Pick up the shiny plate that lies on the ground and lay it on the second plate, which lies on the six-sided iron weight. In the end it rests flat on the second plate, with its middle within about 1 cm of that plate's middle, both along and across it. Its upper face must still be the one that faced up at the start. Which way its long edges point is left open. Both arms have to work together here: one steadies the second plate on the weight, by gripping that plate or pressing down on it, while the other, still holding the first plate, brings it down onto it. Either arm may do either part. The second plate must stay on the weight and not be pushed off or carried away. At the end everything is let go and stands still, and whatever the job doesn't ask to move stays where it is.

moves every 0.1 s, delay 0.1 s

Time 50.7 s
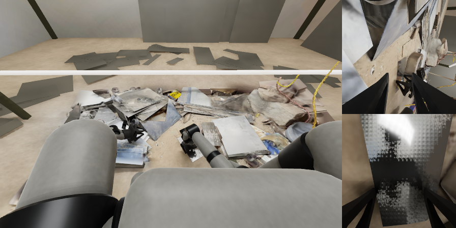C546 R533682340507599511589489544069e555602271 L458655358571551549540414532035e439596264

R512500505501504497494
R515500507501504497495
R519500508501504496500
R520499508502504495500
R520499509502503495500
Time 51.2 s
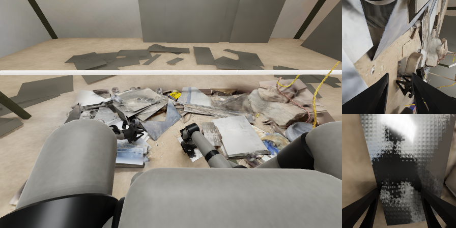C546 R532683340506600508591491540062e554602271 L458655358571551549540414532035e439596264

R519498509503502495500
R519497509503502495500
R519496509503502495500
R500500500500500500500
R500500500
R501499502
R501499503
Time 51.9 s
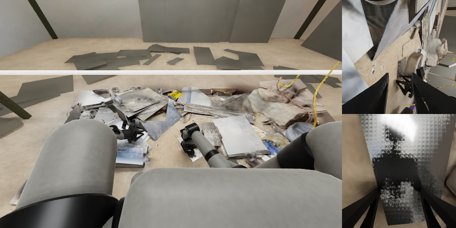C546 R532683340506600507592492539061e553602271 L458655358571551549540414532035e439596264

R501499503
R501499502
R501499503
R501499502
R501499503
R501499502
R501499502
R501500502
R501500501
R501499502
R501500502 L512501491500502501500
L524501482
R501499502 L531504475499502499500
R501499502 L519507480
R501500502 L519504484499502499500
L524500485e507508481
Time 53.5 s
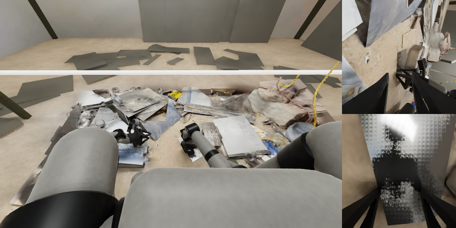C546 R532683340506600507592492539061e553602271 L468655350572552546542415531035e445602255

R501500502 L527500485500502500500e507508481
R501500502 L528507481498503500500
R501499502 L530504484499502500500
R501500502 L525501490
R501500502 L526502491500502500500
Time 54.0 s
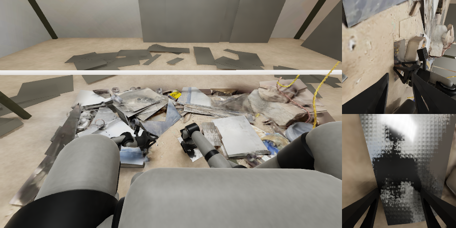C546 R532683340506600507592492539061e553602271 L481654343573552543544415528035e449606248

R501500502 L529503492500503501500
R501500502 L536502494500504500500
R501500502 L533503495499503500500
R501500502 L529510503
R501500502 L529517510e507501510
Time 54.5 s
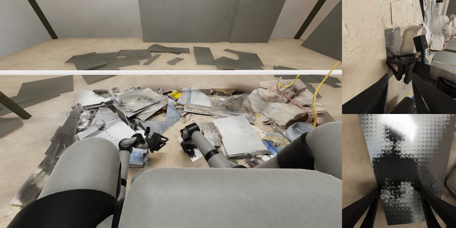C546 R532683340506600507592492539061e553602271 L496655340575553539546415526035e455608246

R501500502 L518513508e502500508
R501500502 L513513512
R501500502 L515520516
R501500502 L517517511
R501500502 L514513509
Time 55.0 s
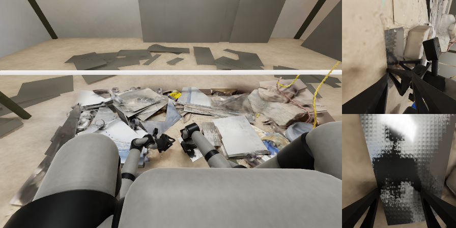C546 R532683340506600507592492539061e553602271 L506665344575554539546416527035e457607252

R501500502 L511513510
R501500502 L510510507
R501500502 L509508506
R501500502 L508509506
R501500502 L508508504
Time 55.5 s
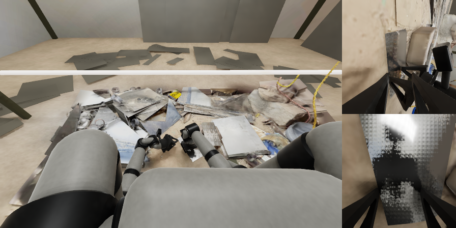C546 R532683340506600507592492539061e553602271 L511670348575553539546415527035e459607257

R501500502 L506506504
R501500502 L504503504
R501500502 L504504503e506501502
R501500502 L504505502e506501503
R501500502 L503506502
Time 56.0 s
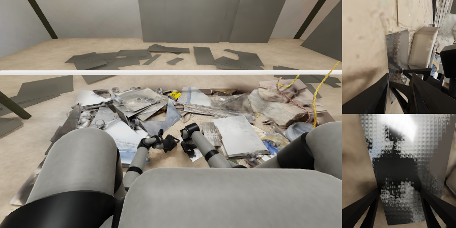C546 R532683340506600507592492539061e553602271 L514673349575553539546415526035e461606259

R501500502 L502508502
R501500502 L502504503
R501500502 L501500503
R501500502 L501499502
R501500502
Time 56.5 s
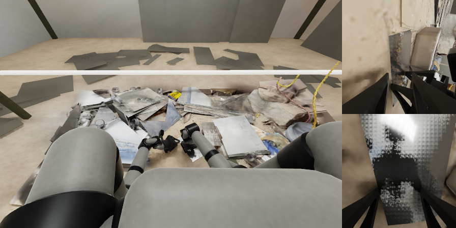C546 R532683340506600507592492539061e553602271 L514675349575553539546415527035e462606261

R501500502
R501500502
R501500502
R501500502
R501500502
R501500502
R501500502
R501501502
R501501502
R502501502
R502501501
R501501501
R502501501
R502501501
R502501501
R502501501
R501501501
R501502501
R502502501
R502502501
R502502501
R501502501
R502502501
R502502501
R502502501
R502502501
R502502501
R504501503502499498500 L502503501
R506500504504498495500 L505504502
R508500506504496495500 L507505502
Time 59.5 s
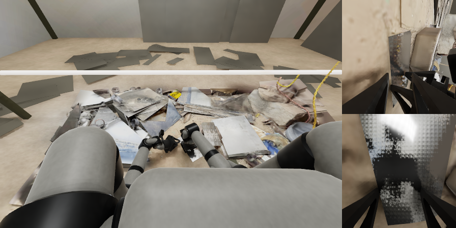C546 R532683340507599508591491540061e553601272 L515676349575553539546415527035e462606261

R510502506503495497500 L507504503
R512501508502495499500 L506504503
R513501509502496499500 L506504503
R514501508502497497500 L504503502
R516500509502499497500 L504502502
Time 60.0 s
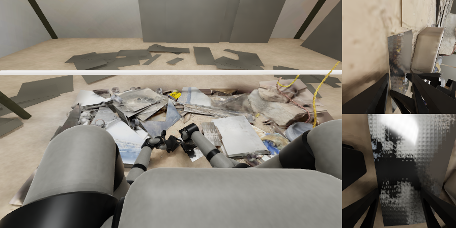C546 R532683341506599509588490547061e556601272 L518678350575553539546415526035e464605264

R518500510502500497500 L504504503
R518500510503500496500 L504503502
R518500510503501496500 L502501501
R518500510504501496500
R518500510504501496500
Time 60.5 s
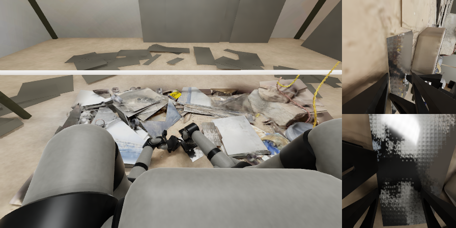C546 R532683341505600508587492548061e557600273 L519679351575553539546415526035e465605265

R517499510504501496500
R518500510503501496500
R518500509503501495500
R518500510504501496500
R518500510504501496500
R517499510503501496500
R517498509503501496500
R518496510503501497500
R518494510502501498500
R519492509
R518489510502500497500 L501500500
R518488511502500497500 L503500501
R518488512502501498500 L504501502
